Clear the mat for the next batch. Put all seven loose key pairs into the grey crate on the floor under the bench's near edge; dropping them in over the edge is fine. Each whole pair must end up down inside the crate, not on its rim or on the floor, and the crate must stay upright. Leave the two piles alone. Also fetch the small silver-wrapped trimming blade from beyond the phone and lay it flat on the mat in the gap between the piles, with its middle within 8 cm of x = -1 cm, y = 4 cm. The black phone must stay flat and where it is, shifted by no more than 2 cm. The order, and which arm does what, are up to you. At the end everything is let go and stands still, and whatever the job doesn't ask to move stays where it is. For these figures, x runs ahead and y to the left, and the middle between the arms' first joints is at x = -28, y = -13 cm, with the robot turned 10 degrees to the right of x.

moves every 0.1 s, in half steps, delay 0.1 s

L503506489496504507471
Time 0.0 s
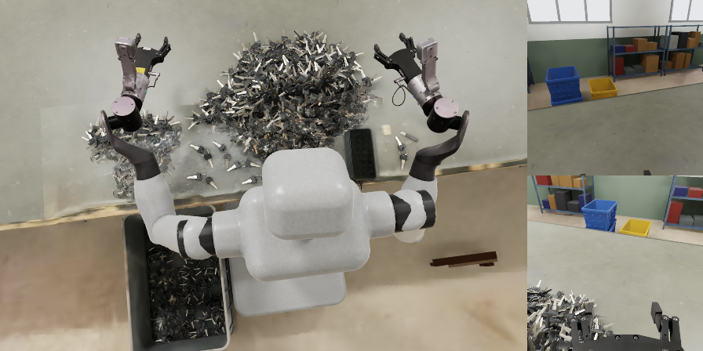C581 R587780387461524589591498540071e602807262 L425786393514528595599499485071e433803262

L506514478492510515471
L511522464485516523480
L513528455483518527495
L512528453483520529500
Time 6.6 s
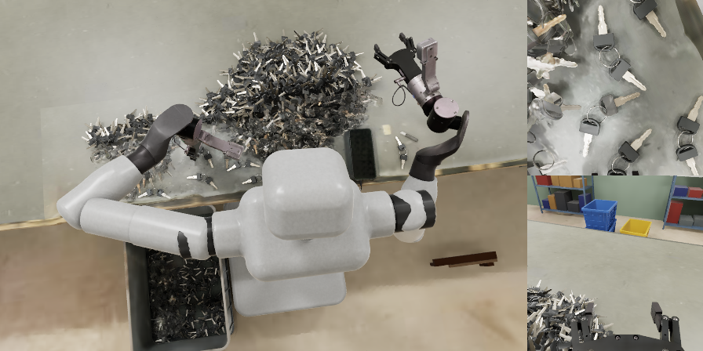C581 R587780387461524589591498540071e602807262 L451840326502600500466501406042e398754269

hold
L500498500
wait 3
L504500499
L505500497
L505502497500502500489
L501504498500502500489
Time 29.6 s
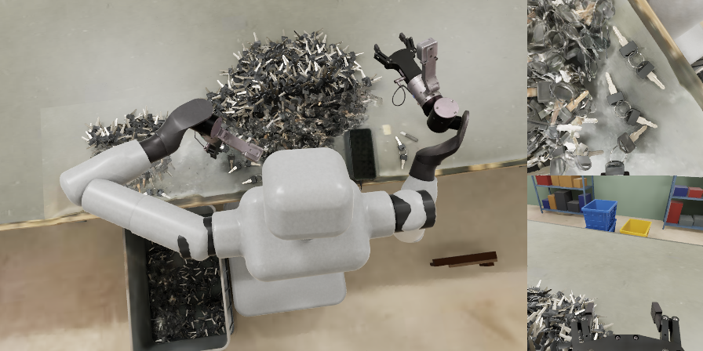C581 R587780387461524589591498540071e602807262 L469831325511599499458504409017e401747278

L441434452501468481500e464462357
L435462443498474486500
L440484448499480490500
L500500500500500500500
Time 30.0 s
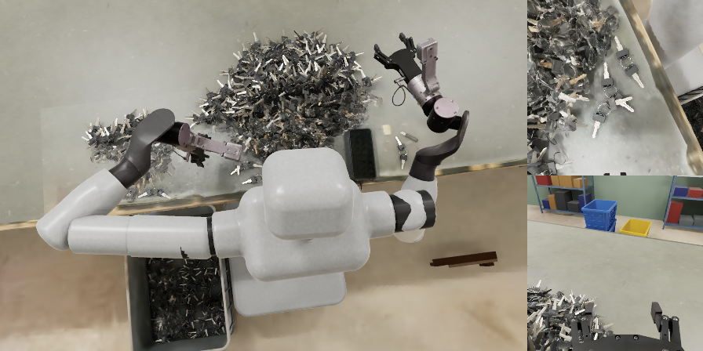C581 R587780387461524589591498540071e602807262 L459820316523597502477508403013e395742256

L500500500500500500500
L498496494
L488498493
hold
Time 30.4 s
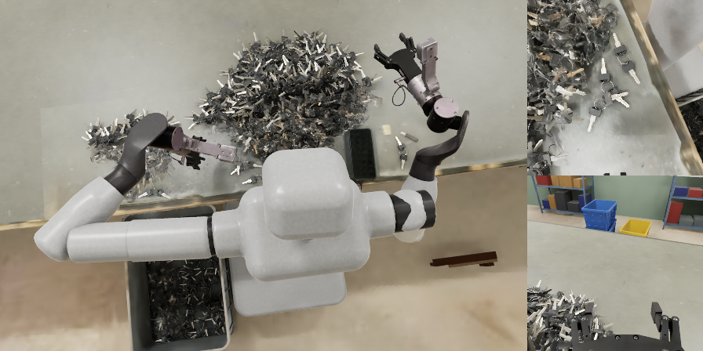C581 R587780387461524589591498540071e602807262 L457820316524597503479508403013e394741251

hold
L511506503501508502529
L519514509501514504529
L529524515501518510520
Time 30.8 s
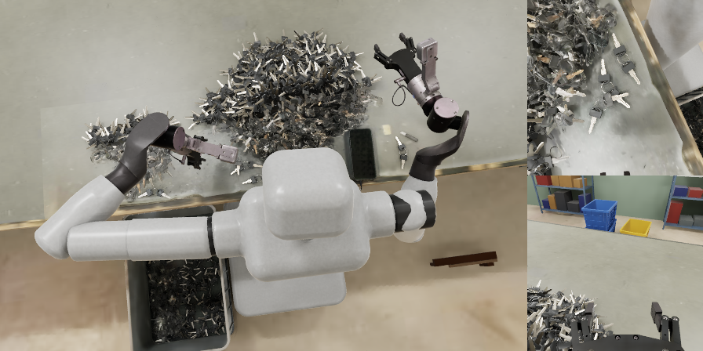C581 R587780387461524589591498540071e602807262 L458821316523597503476508403030e395741254

L534530520500520516500
L540530518498522517500
L535528515497518513500
L528524513499514511500
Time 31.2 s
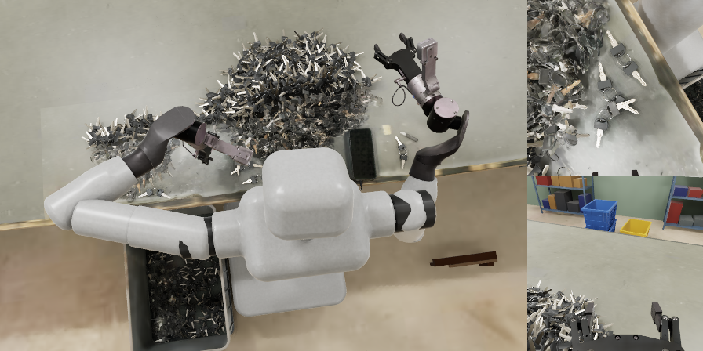C581 R587780387461524589591498540071e602807262 L465826321513599501462506408041e397743269

L516514506500508506500
L513512503499508504500e511486534
L510512506497508505500e514482538
L509508510500508506500
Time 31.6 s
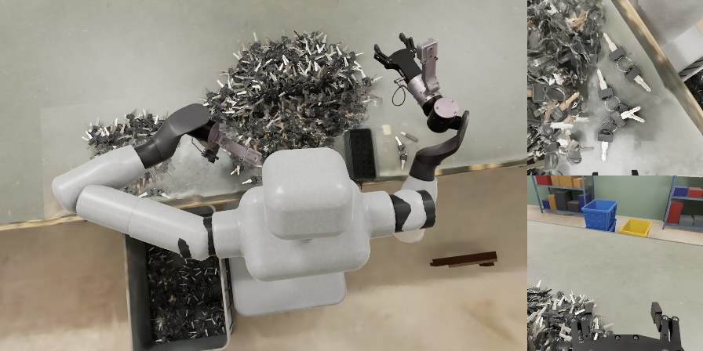C581 R587780387461524589591498540071e602807262 L469829322509600499456503410041e400744278

L509508510499506504500
L510508508499506504500
L508508508499506504500e515484531
L510508506499506504500e517478531
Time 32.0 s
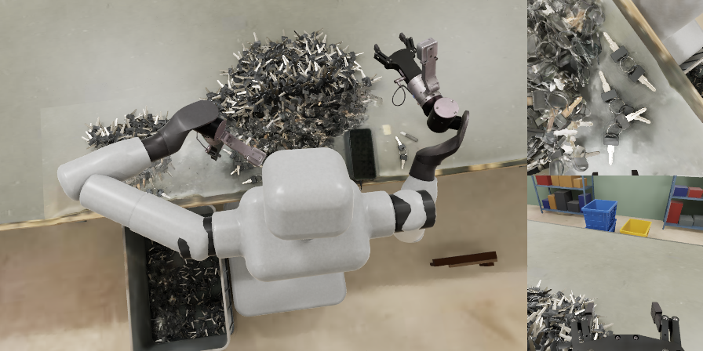C581 R587780387461524589591498540071e602807262 L471831324506600499451502413041e402742284

L502504508
hold
hold
hold
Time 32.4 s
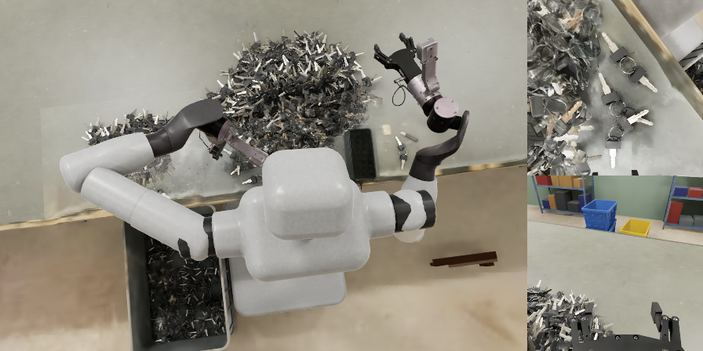C581 R587780387461524589591498540071e602807262 L471832324504600498450501414041e404740288

hold
L511508493
L521518486501500504500
L525524479
L523522479
L517518485499500502500e517494524
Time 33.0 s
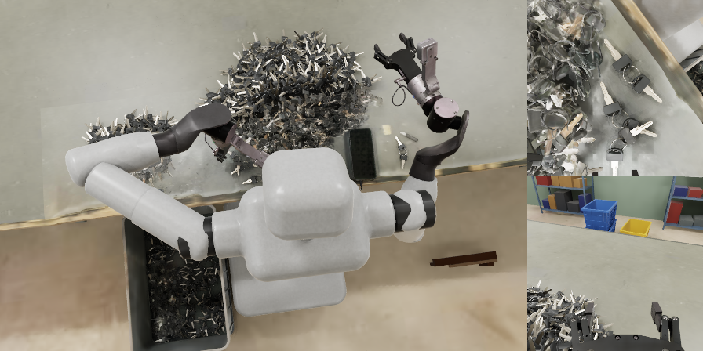C581 R587780387461524589591498540071e602807262 L475835323502600500450501413041e406741291

L511518489e516490523
L505516497
L501516498
L503516495
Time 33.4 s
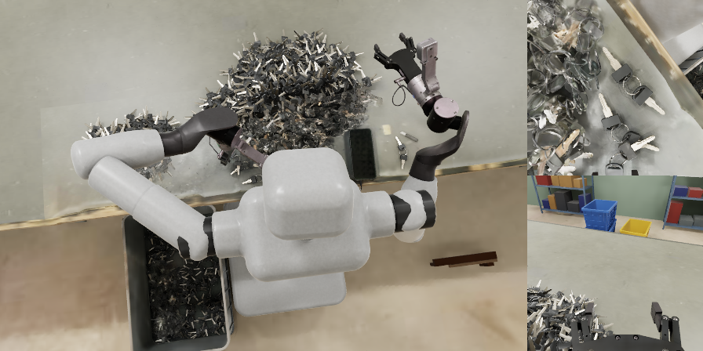C581 R587780387461524589591498540071e602807262 L477838321501600499450500413041e409741295

L503516495501500502500
L501510496
L501506496500500500489
L499506498500500500489
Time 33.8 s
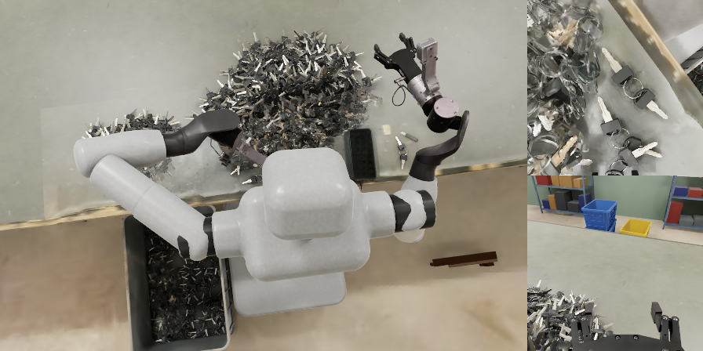C581 R587780387461524589591498540071e602807262 L477840321501600500450500413040e409742296

L499504496498500501475e503494505
L499504498498500501481e503492505
L500500500500500500488
L500500500502500499492
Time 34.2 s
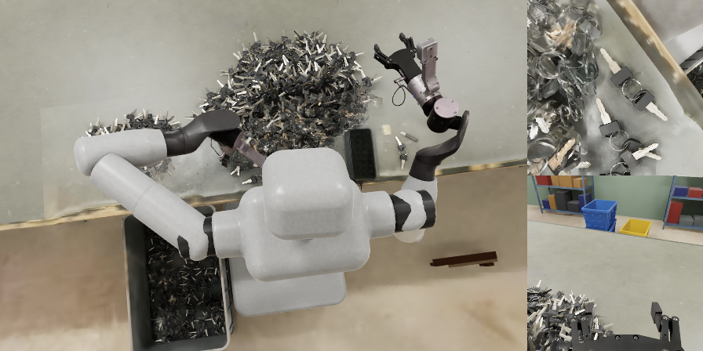C581 R587780387461524589591498540071e602807262 L478841320501600499450500413022e410741296

L500500500500500500492
L499500498500500500492
hold
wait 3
L500474500495494495490
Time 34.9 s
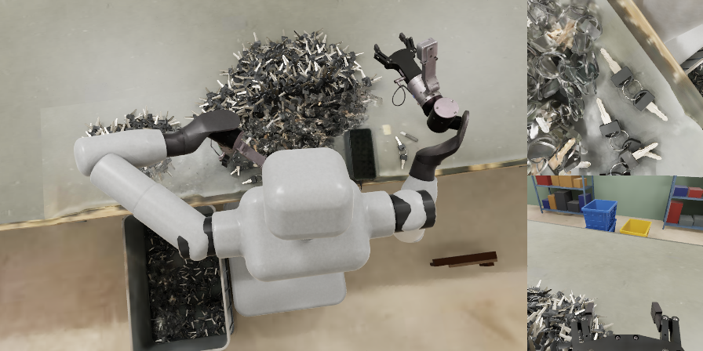C581 R587780387461524589591498540071e602807262 L477841320501600500450500413022e409741295

L500448500491488490490
L487416497490480484490
L475400486486476479490
L459424478491478482490
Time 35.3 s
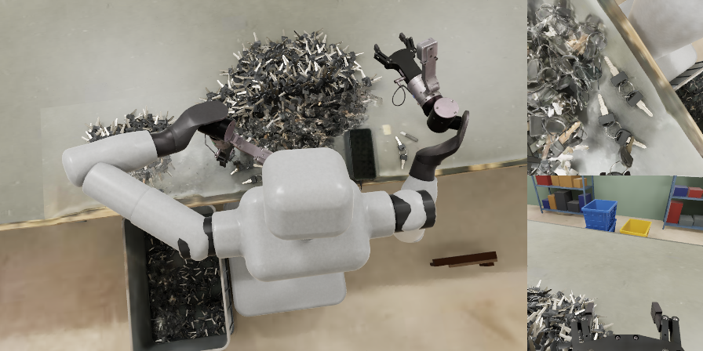C581 R587780387461524589591498540071e602807262 L476829318509599491459496409022e404738288

L447458473497484488490
L444474461497486488490
L462484475498492492490
L462494475500492494490
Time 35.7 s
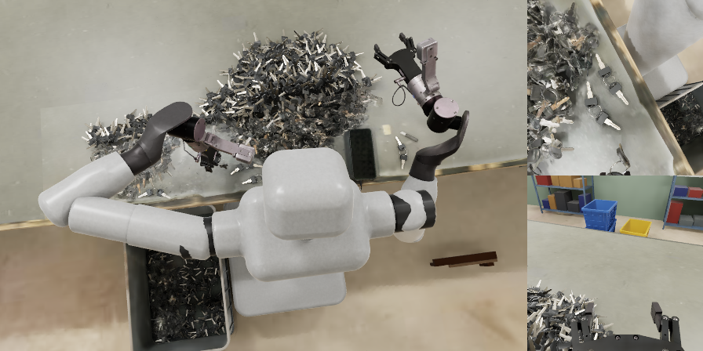C581 R587780387461524589591498540071e602807262 L466820312520597489469496405022e396737267

L451498465502492493490
L441498456500488492490
L461498469500492494490
L459500472500492494490
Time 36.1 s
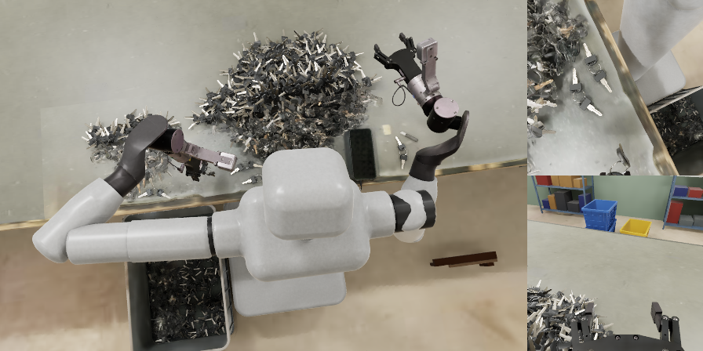C581 R587780387461524589591498540071e602807262 L457820305525596491474498404022e395740248

L449500464498494492490
L439500458498490492490
L457500472498492494490
L457500470495492495490
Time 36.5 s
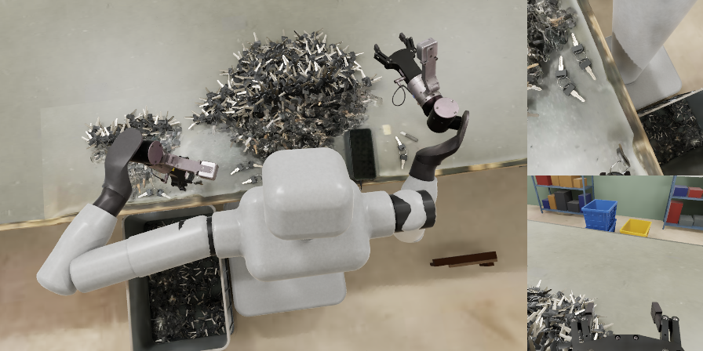C581 R587780387461524589591498540071e602807262 L447820298530595491478498403022e397742232

L448500462491492496490
L439500458488488495490
L456502468491492498490
L455504464488492501490
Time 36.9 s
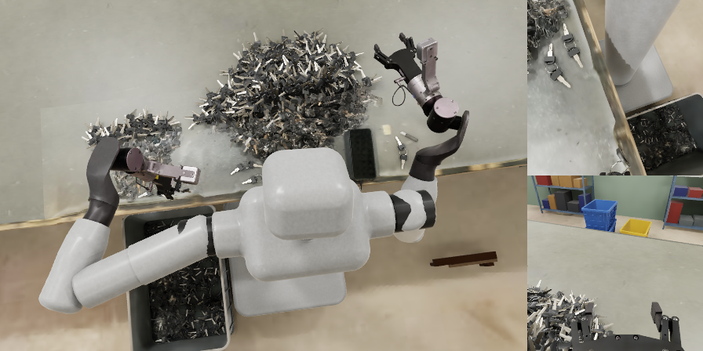C581 R587780387461524589591498540071e602807262 L438820292534593488483494402022e400739224

L449504456484490500490
L438506446480488501490
L459504461484492500490
L464506458483492505490
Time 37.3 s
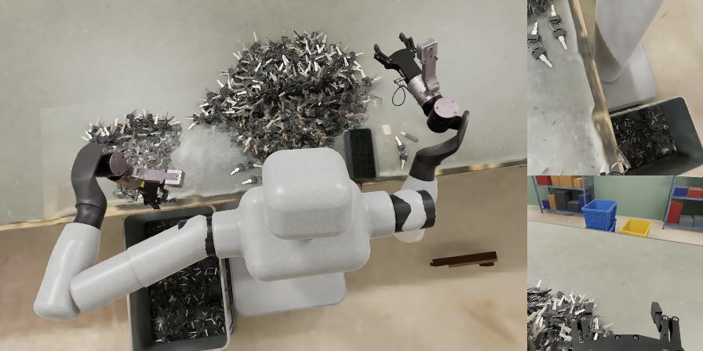C581 R587780387461524589591498540071e602807262 L429820284535592481489484402022e401731222

L461510446481490507490
L456512435477488508490
L470508458485492506490
L478512456488492509490
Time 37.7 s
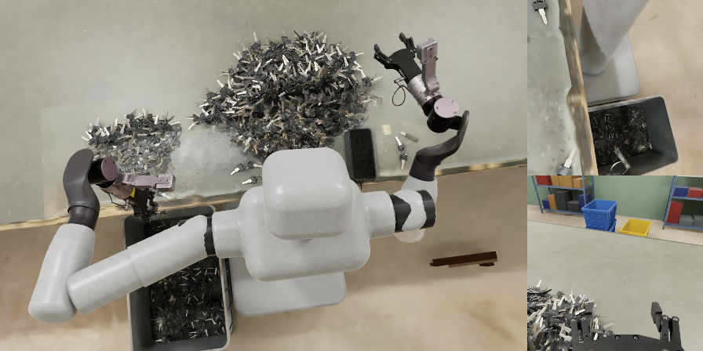C581 R587780387461524589591498540071e602807262 L421822275532590472497472404022e402725222

L475516445485488514490
L477516438483488513490e511452510
L487510458490494509490e505454519
L489508459490496509490
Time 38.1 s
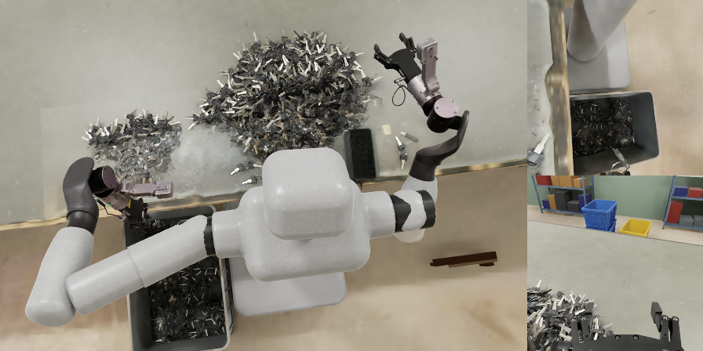C581 R587780387461524589591498540071e602807262 L417825265527590467506464407022e404719222

L491510465492494508490
L491510467492494508490
L493508473494496508490e504472515
L494506479495496505490e505470517
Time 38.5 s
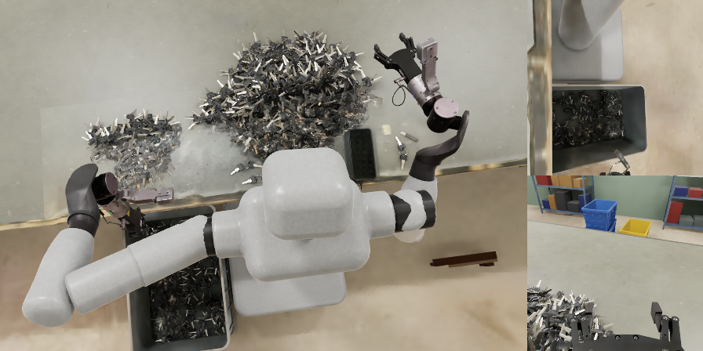C581 R587780387461524589591498540071e602807262 L415827259522590463512460409022e405715223

L494502479495498505490
L495504483497498505490
L496504485497498503490
L496504485497498503490
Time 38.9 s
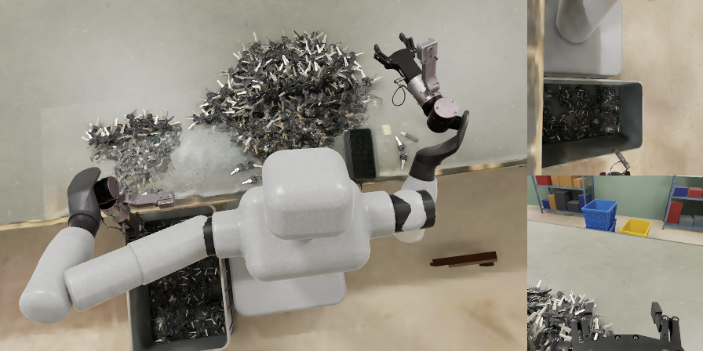C581 R587780387461524589591498540071e602807262 L414827256520590462515458410022e406711225

L496504486497498505490e502484514
L498502492499498502520e502486514
L500500494498500501520
L499500498500500500516
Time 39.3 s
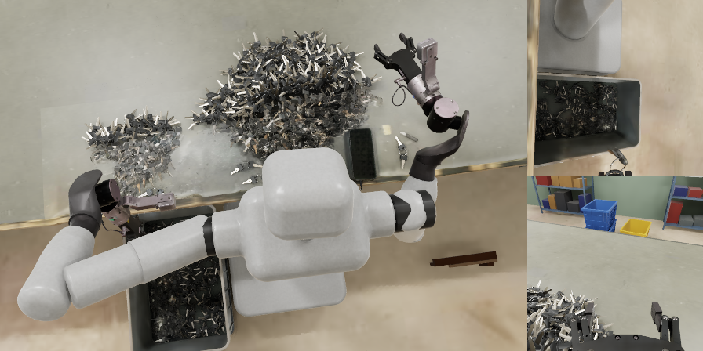C581 R587780387461524589591498540071e602807262 L413828254519590461517458411032e406709227

hold
hold
hold
hold
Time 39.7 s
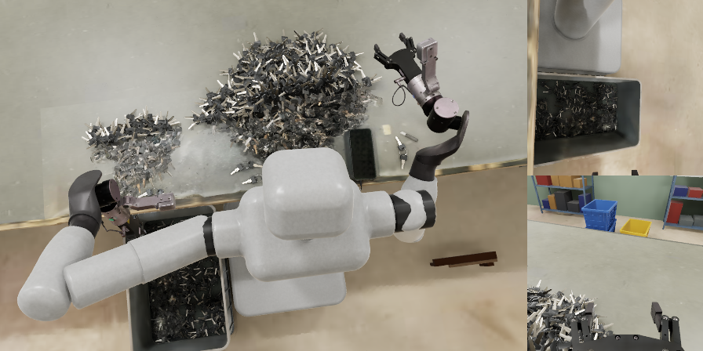C581 R587780387461524589591498540071e602807262 L413828254518590461517458411041e406709227

hold
hold
hold
hold
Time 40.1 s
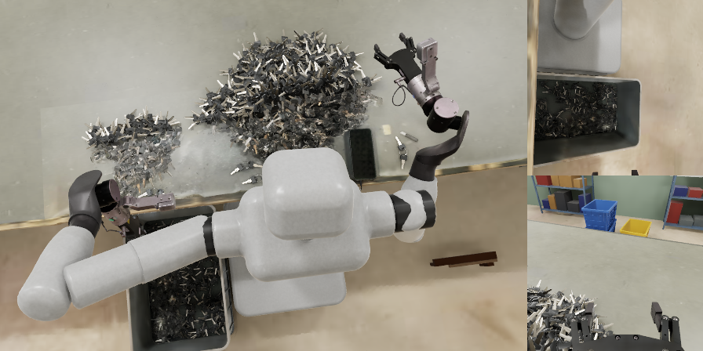C581 R587780387461524589591498540071e602807262 L413828254518590461517458411041e406709227

hold
L508500521501492502500
L515498540502482506500
L520500561506476509500
L523500570509472510500
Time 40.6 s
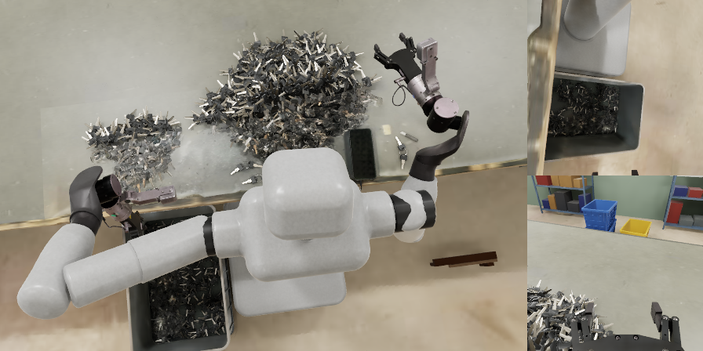C581 R587780387461524589591498540071e602807262 L415828258519591463527459413041e405711227

L518500551506482507500
L522498550508482506500e492508510
L529498563511472510500e492510508
L519500540508482506500
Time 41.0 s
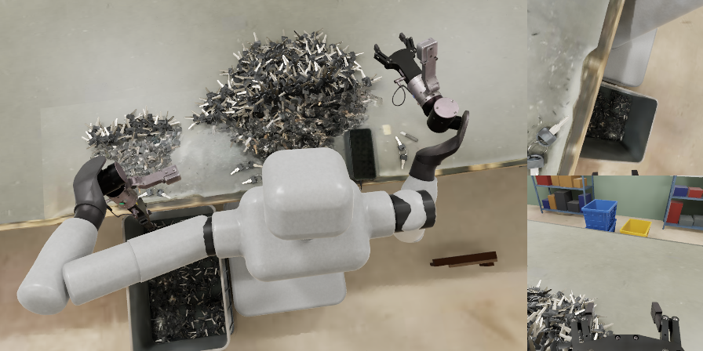C581 R587780387461524589591498540071e602807262 L419828270519594471544466417041e403714229

L525500539510484506500
L534500551513474509500
L549498559514470507500
L553498558514470505500
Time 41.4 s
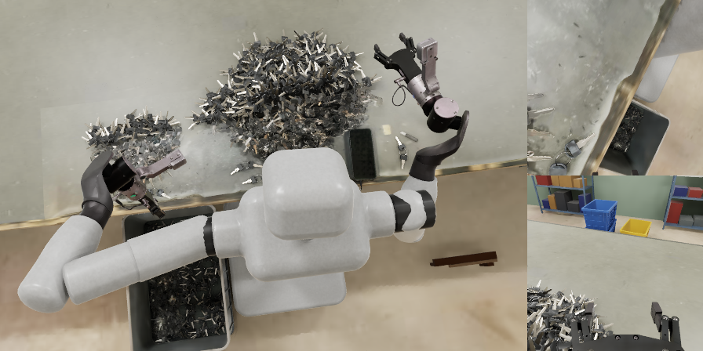C581 R587780387461524589591498540071e602807262 L425828279518597481560474424041e402717229

L535498536509482502500
L539498531506484498500
L552500538506476498500
L554498537507480496500
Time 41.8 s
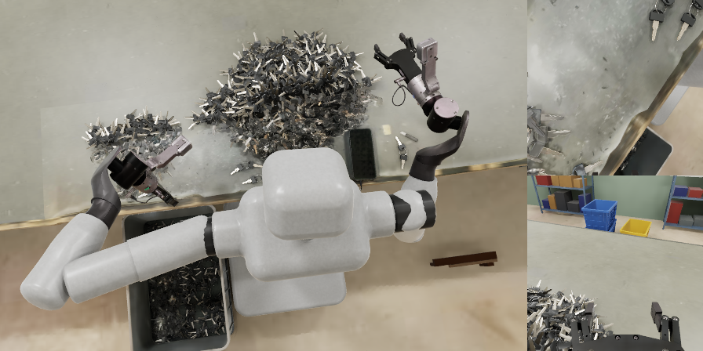C581 R587780387461524589591498540071e602807262 L433828287519598490573479435041e400722230

L556498532502486493500
L563498533497488488500
L570498537496490486500
L567498532496494486500
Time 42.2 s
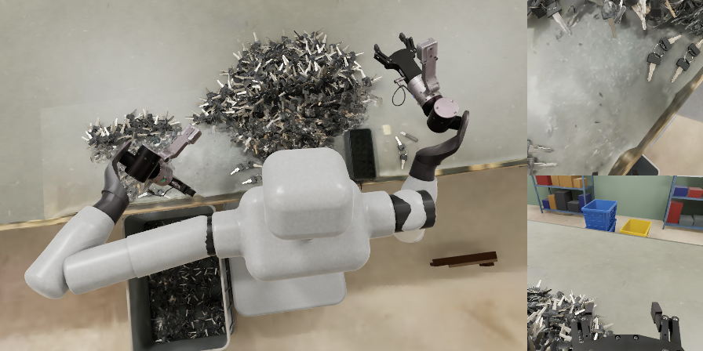C581 R587780387461524589591498540071e602807262 L446828293526596493579474444041e397731235

L570498523494502487500
L572498520492506486500
L573498516495514491500
L572498512501520496500
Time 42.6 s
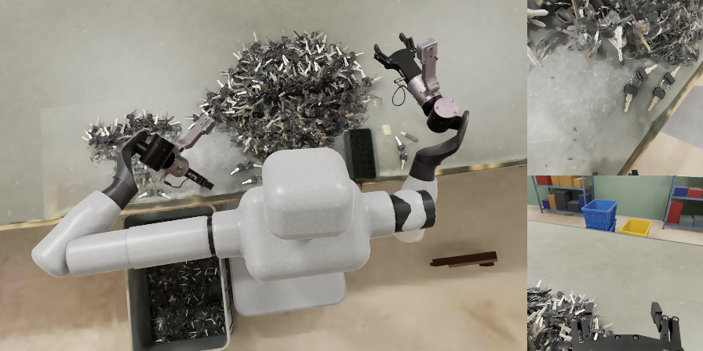C581 R587780387461524589591498540071e602807262 L458827297534593488576465445041e395739243

L573496503501522496500
L570498506505528503500
L562502508511532510500
L544500503508522506500
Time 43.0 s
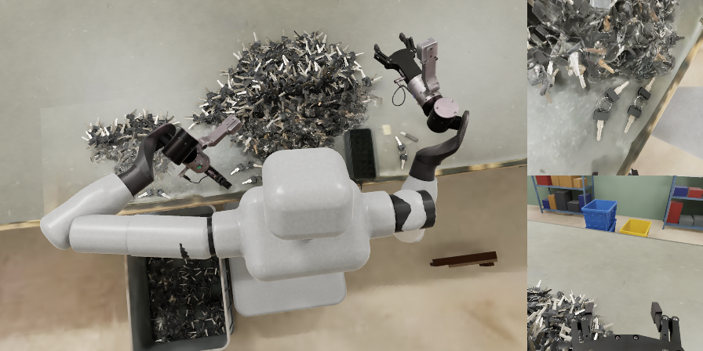C581 R587780387461524589591498540071e602807262 L474828298532593484566466433041e395744259

L535504499506520507500
L532508502508520508500
L535506499508522508500
L522504498503514505500e516482552
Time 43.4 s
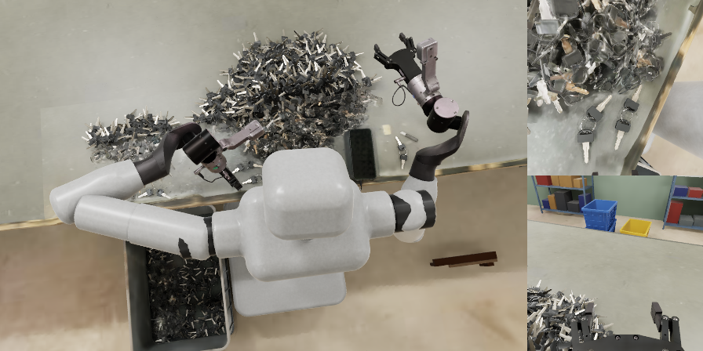C581 R587780387461524589591498540071e602807262 L481829298525596485557473422041e398745272

L516504500503512505500e517474549
L512504505506510507500
L515504502506510507500
L515504500503510505500
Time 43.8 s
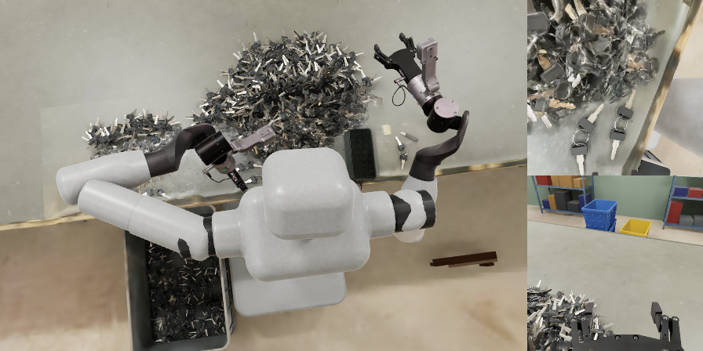C581 R587780387461524589591498540071e602807262 L484831298520597486552478418041e401743282

L515506500503512503500e523470548
L513506503503510505500e528462549
L505504505504508507500
L503502503
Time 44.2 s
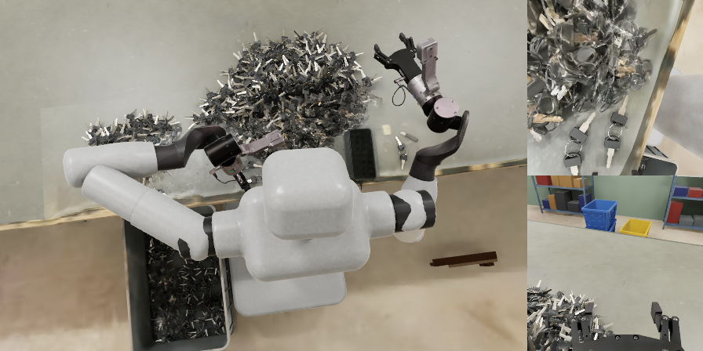C581 R587780387461524589591498540071e602807262 L487832298516598487547481414041e405739289

hold
Le503488503
L499498504e503488503
hold
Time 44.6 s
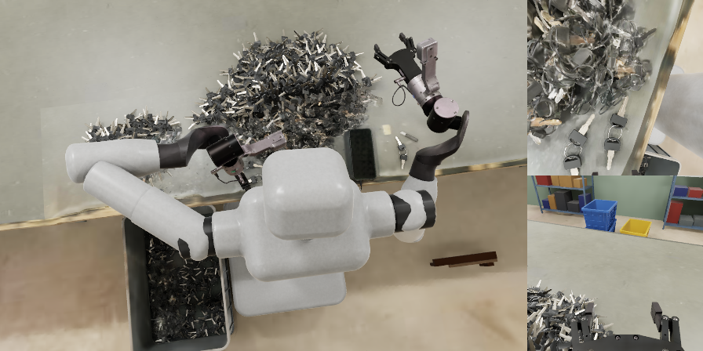C581 R587780387461524589591498540071e602807262 L488832298515598488546482413041e406738291

hold
hold
hold
L513510503506500507500
L524520506511500511500
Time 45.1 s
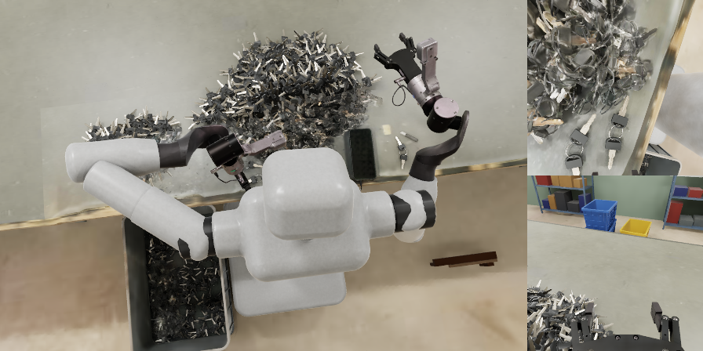C581 R587780387461524589591498540071e602807262 L488832299514598489547483413041e408737293

L528522505514502513500
L523522502511502511500e561486564
L518518499507502511500e556486553
L507516502506502509500
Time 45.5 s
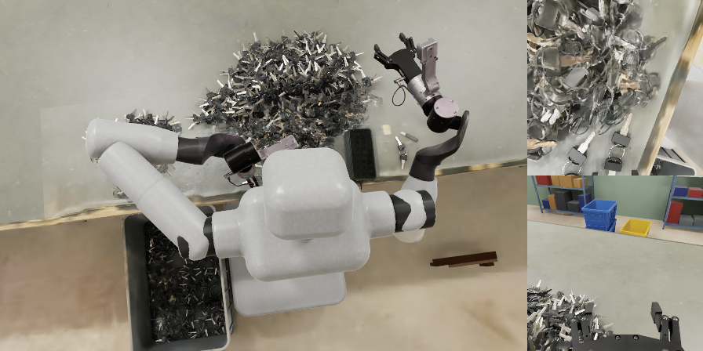C581 R587780387461524589591498540071e602807262 L493836299506600496548494412041e417737304

L505516503505502505500
L502516499
L502516499503500503500
L504516499
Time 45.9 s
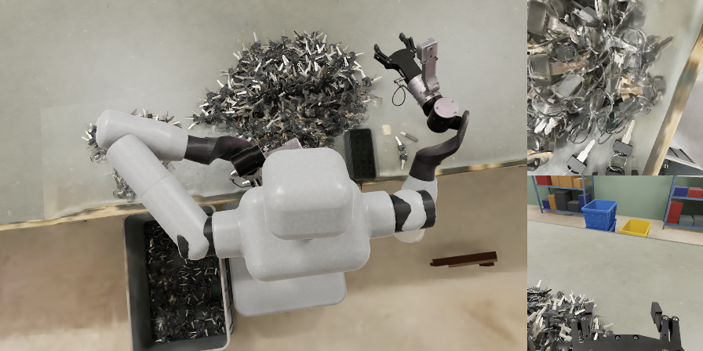C581 R587780387461524589591498540071e602807262 L494839300503600500547499412041e422737309

L503510497
L500506500501500502489
L500504500501500502489
L499504498500500500475
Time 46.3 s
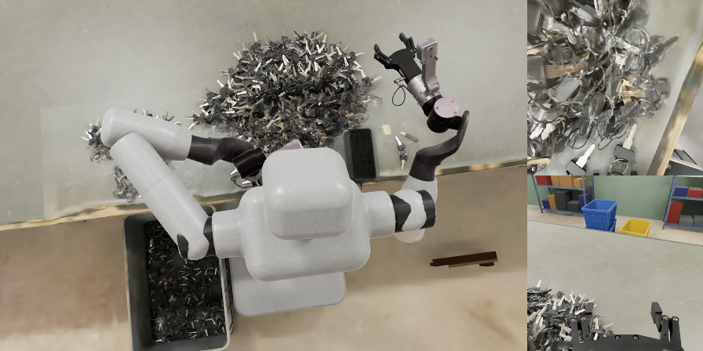C581 R587780387461524589591498540071e602807262 L494841300501600501547500412035e424738310

L499502498500500500481
L499502498500500500488
L499502498500500500491
L499502498500500500491
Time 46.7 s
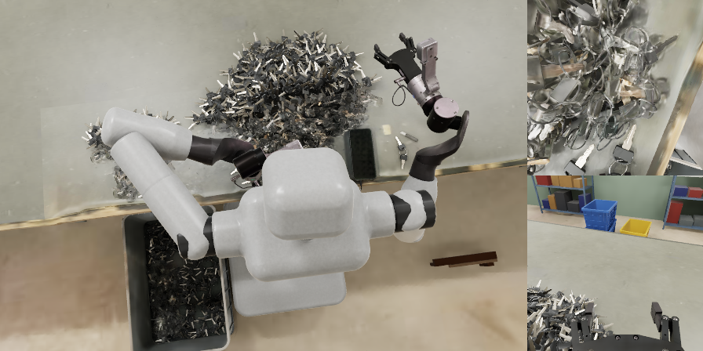C581 R587780387461524589591498540071e602807262 L494841300501600501547500412023e424738310

L499500498500500500491
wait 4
L499486498494498493490
L501472498488496487490
L499450504482494478490
L498438507479492475490
